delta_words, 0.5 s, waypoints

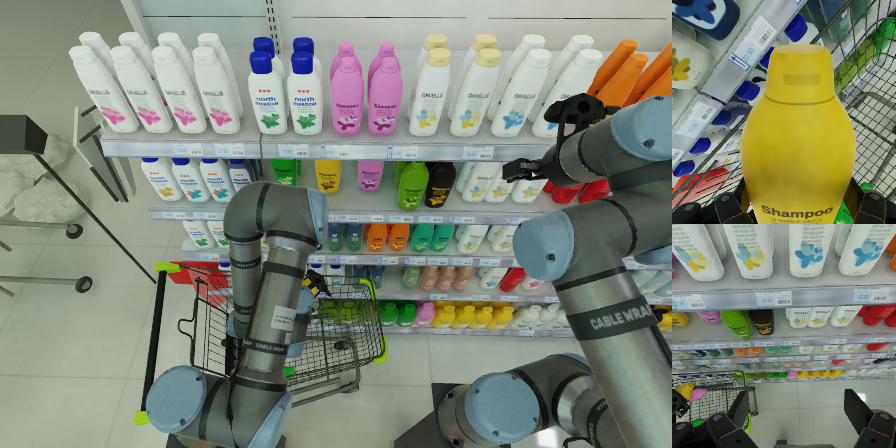R 376 579 490, 3 87 49, 100 0 -5, 88. L -148 1262 538, -14 90 41, 66 40 -64, 77. Camera 1001, -1 83 55, 100 1 0

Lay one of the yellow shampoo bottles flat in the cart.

L left 79 down 231 near 45 tipnear 26 cw 21 tipleft 9 close 40
